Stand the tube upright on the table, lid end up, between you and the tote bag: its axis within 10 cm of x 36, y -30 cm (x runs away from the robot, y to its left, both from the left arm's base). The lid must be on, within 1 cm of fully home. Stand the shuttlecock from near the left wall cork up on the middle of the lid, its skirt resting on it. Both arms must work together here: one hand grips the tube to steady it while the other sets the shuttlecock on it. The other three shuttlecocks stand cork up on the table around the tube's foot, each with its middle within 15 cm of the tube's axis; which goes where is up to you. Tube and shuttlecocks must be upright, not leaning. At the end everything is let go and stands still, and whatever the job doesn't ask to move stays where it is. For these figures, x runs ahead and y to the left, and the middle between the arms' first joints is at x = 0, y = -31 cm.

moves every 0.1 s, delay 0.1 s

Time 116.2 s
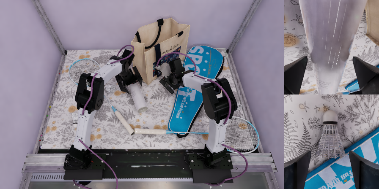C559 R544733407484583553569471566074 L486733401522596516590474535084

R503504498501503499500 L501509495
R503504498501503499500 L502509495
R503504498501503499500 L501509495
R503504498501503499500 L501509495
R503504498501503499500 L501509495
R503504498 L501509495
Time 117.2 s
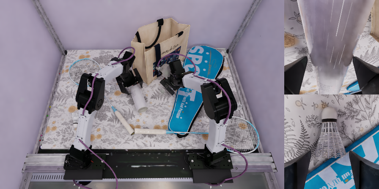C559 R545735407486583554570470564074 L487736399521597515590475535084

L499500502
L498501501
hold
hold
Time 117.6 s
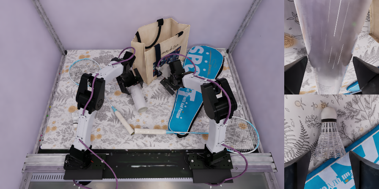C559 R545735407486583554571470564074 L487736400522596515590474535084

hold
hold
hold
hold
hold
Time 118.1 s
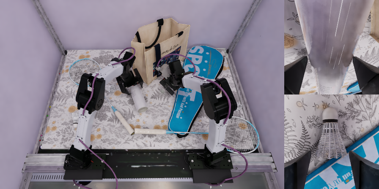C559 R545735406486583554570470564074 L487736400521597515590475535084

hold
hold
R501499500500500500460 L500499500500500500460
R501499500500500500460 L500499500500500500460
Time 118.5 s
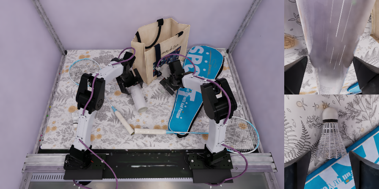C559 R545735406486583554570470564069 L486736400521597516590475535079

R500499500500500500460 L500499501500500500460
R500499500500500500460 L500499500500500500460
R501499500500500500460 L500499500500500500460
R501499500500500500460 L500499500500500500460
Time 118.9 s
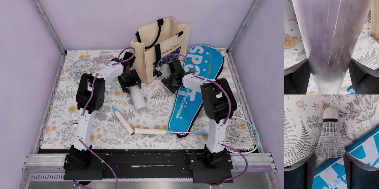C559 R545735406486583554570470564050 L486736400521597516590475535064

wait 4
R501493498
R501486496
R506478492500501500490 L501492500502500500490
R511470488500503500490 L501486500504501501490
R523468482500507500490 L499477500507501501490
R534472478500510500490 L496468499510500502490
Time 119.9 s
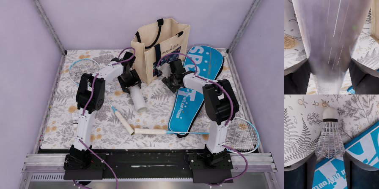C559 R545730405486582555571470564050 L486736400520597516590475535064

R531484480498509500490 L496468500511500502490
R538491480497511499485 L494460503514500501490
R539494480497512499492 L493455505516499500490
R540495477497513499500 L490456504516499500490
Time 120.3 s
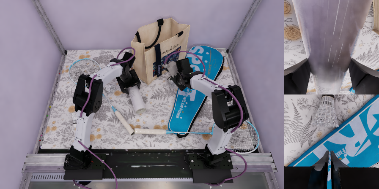C559 R554725400490582557576470558002 L484733397517597520591477534064

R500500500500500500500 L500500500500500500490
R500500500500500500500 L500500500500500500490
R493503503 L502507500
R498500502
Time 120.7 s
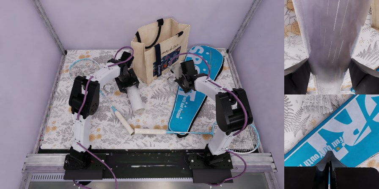C559 R559725397494583556579470554000 L482730396515596523591477534064

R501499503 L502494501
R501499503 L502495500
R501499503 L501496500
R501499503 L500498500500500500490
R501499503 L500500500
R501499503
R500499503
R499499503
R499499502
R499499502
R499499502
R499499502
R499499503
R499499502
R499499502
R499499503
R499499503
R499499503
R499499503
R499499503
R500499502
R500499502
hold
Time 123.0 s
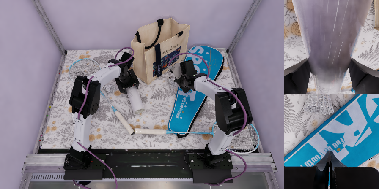C559 R558725397493583556578470554000 L482731396515596523591478534064

R500500500
R499500499
R499500498
R499500498
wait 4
R500500498
R501501498
R501501498
R501501498
R500501497
R500501497
R501501497
R501501497
R501501497
R501501497
R501501497
R501501497
R500501497
R501501497
R501500498
hold
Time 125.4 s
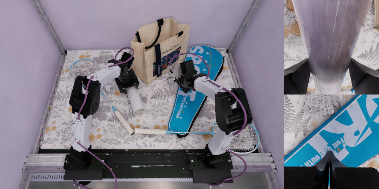C559 R558725397493583556578470554000 L482731396515596523591478534064

hold
hold
hold
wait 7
R494496507500501503500 L501494500502500500490
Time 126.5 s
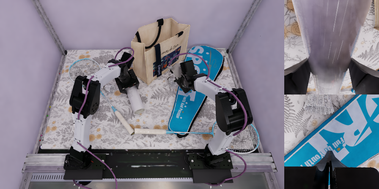C559 R558725397493583556578470554000 L482731396515596523591478534064

R489492515501502506500 L501488500504501501490
R481486527502503511500 L500481500507501501490
R475481537503504515500 L499473500510502502490
R476486533502504514500 L499471499510502501490
R476492531500504514521 L496464500512502501490
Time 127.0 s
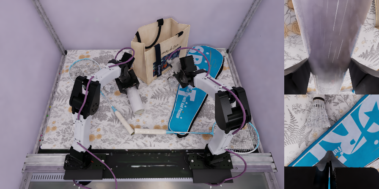C559 R554719404487579560582474551000 L482730395514596524592479533064

R475494531499504515521 L493462500514503501490
R472492537499504517519 L491463499514503502490
R470495540499504518531 L491458499517504502490
R470500540499504519530 L492453502520504502490
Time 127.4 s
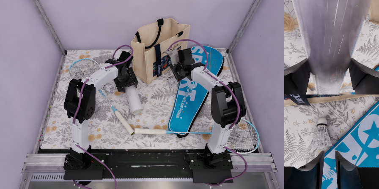C559 R546715414479575563586484548025 L480722394513594531593478530064

R476505531498504516522 L494459503518504502490
R482517523498503512500 L497454504521505502490
R487524518499502510500 L498451505524505503490
R490525516501501507500 L500449503527506504490
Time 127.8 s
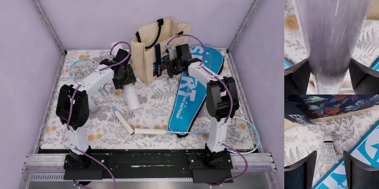C559 R540717421471573562589496546051 L479712393512590543594476524064

R493525514501501505500 L502443504531506504490
R496521509500501503500 L505444507533506504490
R497517506 L506448508535505504490
R498514504 L508457509535505505490
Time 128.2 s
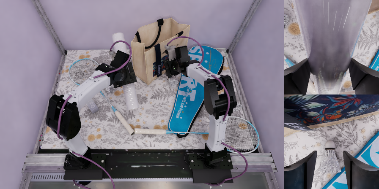C559 R539720423469571564589498545051 L480700390513579560596475511064

R498513504 L510462509535504505490
R498514503 L512463510536504504490
R498514502 L514462510537504502490
R499514502 L516460509538503501490
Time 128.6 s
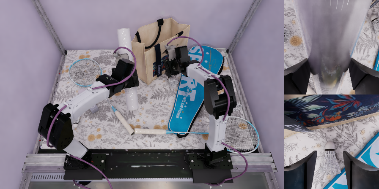C559 R539720424469570564589498545051 L483696388514563576598481498064

R499514502 L517458508538503500490
R499514502 L521458508538503499490
R499514502 L522458506538503499490
R498514502 L522460505536502498490
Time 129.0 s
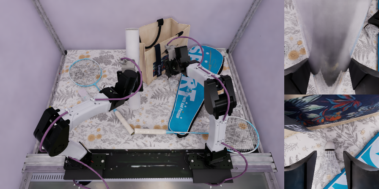C559 R539720424469570564589498545051 L489694387518543589598489485064

R499513502 L522461503535501497490
R499509501 L520466502533501496490
R500504501 L518476501530500496490
R500502502 L513492499526500497490
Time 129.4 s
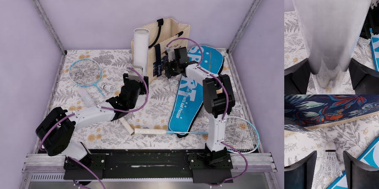C559 R538723424469571563589499545051 L497690386523519595597496477064

R500502501 L509500497524500497490
R500502501 L504504497520500495490
R500502501 L501502498517499494490
R500502501 L499492499514499492490
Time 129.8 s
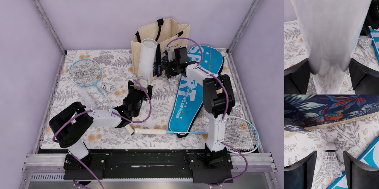C559 R538723424469571563589499545051 L500699385526506596596505474064

R500502501 L499489500511499491490
R500502501 L499491499509499491490
R500502501 L498496499507499493490
R500502501 L498499498505499495490
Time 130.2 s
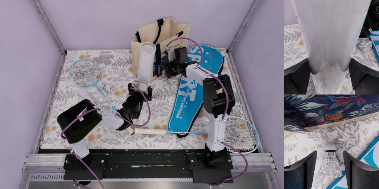C559 R538723424469571563589500545051 L500700386525499597597503475064

R500502501 L497499497505500496490
L498497498505500495490
L498499497505500495490
L498499498504500496490
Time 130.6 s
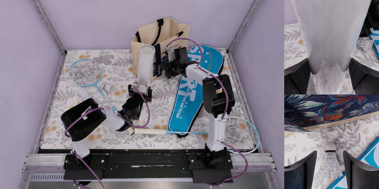C559 R538724424469571563589500545051 L500702386525498597597503475064

R500498501 L498499497504500496490
L498497497504500496490
L498496498504500496490
L498496497503500497490
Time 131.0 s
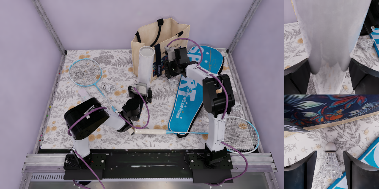C559 R538724424469571563589500545051 L500704386525498597597502475064

L498494497503500497490
L498494497503500497490
L498494497503500497490
L498494497503500497490
L498494497503500497490
L498494497503500497490
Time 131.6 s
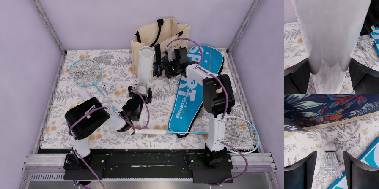C559 R539724424469571563589500545051 L500705386525497597597502475064

L499494498503500497490
L499494499503500498490
L500495500
L500498500
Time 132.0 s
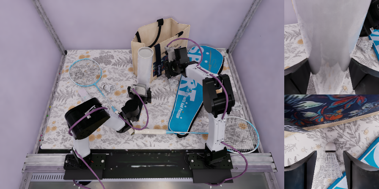C559 R539724424469571563589500545051 L500703385525495597597501475064

hold
hold
hold
hold
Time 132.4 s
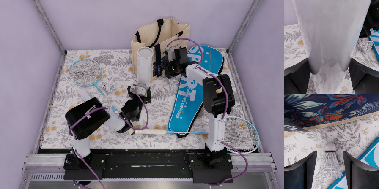C559 R539724424469571563589500545051 L500703385525494597597501475064

R500506501 L500500500500500499520
R500514501501499500500 L500500500500500500520
R500523501 L500500499500500500519
R501535498
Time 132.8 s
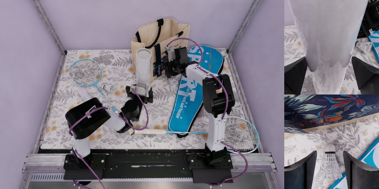C559 R538724425468570564589500545051 L500703385525493597597500475081

R501540496 L499503500
R501538496498498500500 L499503500
R501529498 L496500490
R501521499 L494497480
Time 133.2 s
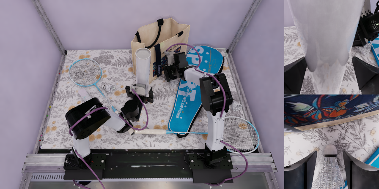C559 R538733425468571563589501545051 L500702385525493597597500475082

R501515499 L490492467
R500512498 L488480461
R500511497 L488478466502498499500
R501511495 L482483467499497500487
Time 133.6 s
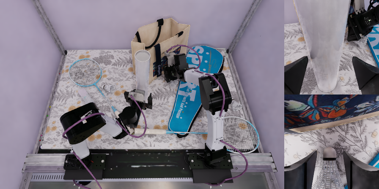C559 R538735426467569564589501545051 L499700375527493596596500473082

R501512495 L476491468496495503487
R501512494498499498500 L471493464494495504490
R501512494498499498500 L477494474495495503500
R501512494498499498500 L469505485490493505482
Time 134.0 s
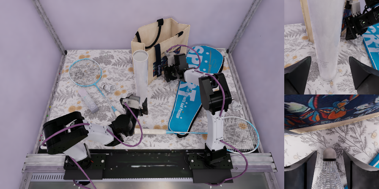C559 R538735426466569565589501545051 L494694364526492596596498474070

R502512494497499498500 L460519495485491508482
R502513494497499498500 L455525496482491509486
R501512494497499498500 L452527505479489507500
R501510494498499498500 L453536512476487507500
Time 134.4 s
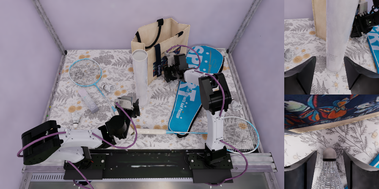C559 R538735426467569564589501545051 L485691361520499598598494480052

R501509495 L464539512478490509500
R501508495 L470534514476490505500
R502508496 L475527516476491500500
R502507496 L472522521475488495500
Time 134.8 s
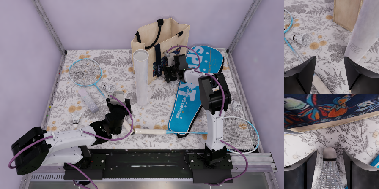C559 R538736425467569564589501545051 L473700365507518598600498494052

R501507496 L470523522474486494500
R501507496 L474528517472486493500
R501507496 L476529515472486493500
R501507496 L477525513473485491500
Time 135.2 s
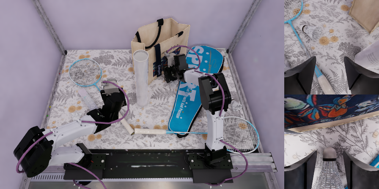C559 R538736425467569564589501545051 L464704374493538592599493511052

R501507496 L477522512474485490500
R501507496 L479520511474484489500
R501506496 L480518510474483488500
R501504498 L481517509475483488500
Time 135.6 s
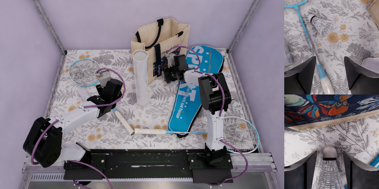C559 R539737425467570563589500546051 L457710381483557580595489528052

L481516507475482487500
L481514506475482487500
L483513505475481487500
L484511504475481486500
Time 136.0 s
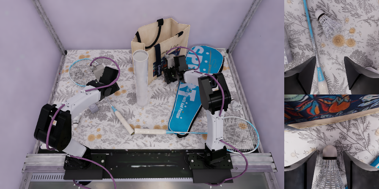C559 R539738424467570563589500546051 L451714388478574564587486547052

L485511502475481486500
L486509500475482485500
L487507500475482485500
L489505499474482484500
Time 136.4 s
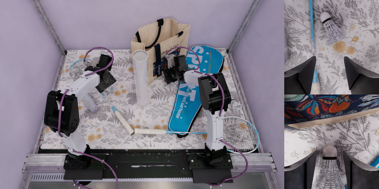C559 R539738424467570563589500546051 L447717395479586546576485563052

L491503498474483483500
L494502497473484482500
L495501494473484481500
L497500493473484480500
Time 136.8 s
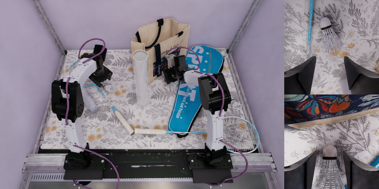C559 R539738424467570563589500546051 L444718403487595528564487575052

L498501491473484479500
L499500489474485480500
L500501488475485481500
L501501485477487484500
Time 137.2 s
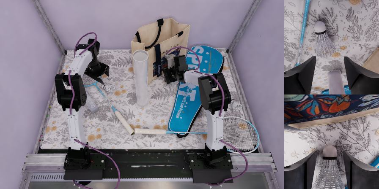C559 R539738424467570563589500546051 L443720409502599512552489585052

L502501482480488487500
L502500481482490489500
L502499480485492492500
L501498483488494494500
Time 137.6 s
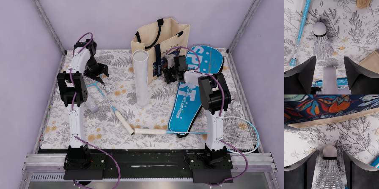C559 R539738424467570563589500546051 L442724410511599501545494589052

L500500483490495496500
L500501483491495497500
L499501483491495497500
L498500483491495497500
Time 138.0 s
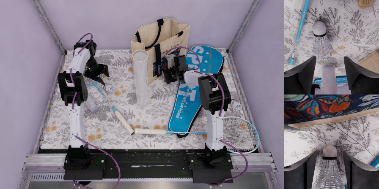C559 R539738424467570563589500546051 L443725410513599499544495590052

L498498485492496497500
L498497486492496498500
L498497486492496498500
L498497486492496498500
L498497486492496498500
L498497486492496498500
L498497486492496498500
L498497486492496498500
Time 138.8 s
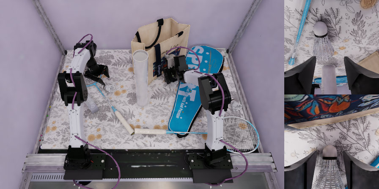C559 R539738424467570563589500546051 L443725409514599498543496590052

L499497487493497498500
L500497489495498499500
L501496492496499499500
L501496492497500499500
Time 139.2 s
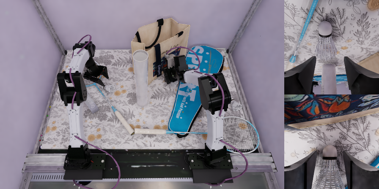C559 R539738424467570563589500546051 L442725408515599495540498591052

L501496492497500500500
L501496493497500500500
L501496493497500500500
L501496492497500500500
L501496493
L501496493
L501496493
L501496493
L501496493
L501497493
L501497496
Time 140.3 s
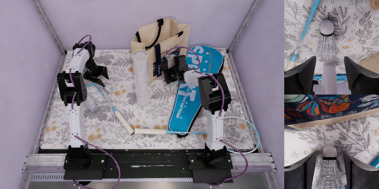C559 R539738424467570563589500546051 L442725406516599493540500592052

L501497498
L501497499
L501497500
L500497500
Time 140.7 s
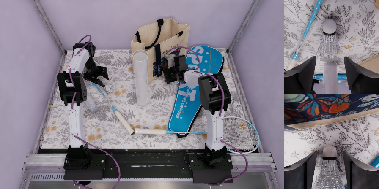C559 R539738424467570563589500546051 L442725406516598492540501592052

L500497500
R500501500500500500460 L500505500
R500500500500500500460 L499512499500502500500
R500500500500500500460 L499522498500503500500
R500500500500500500472 L499530498500504500500
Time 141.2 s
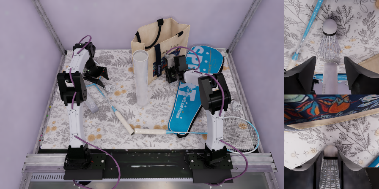C559 R539738424467570563589500546029 L442726405516598491540502592052

R500500500500500500472 L499533500501505500500
R500500500500500500472 L499531502502505500500
R501493499 L499527504502505500500
R501487498 L499524503502504500500
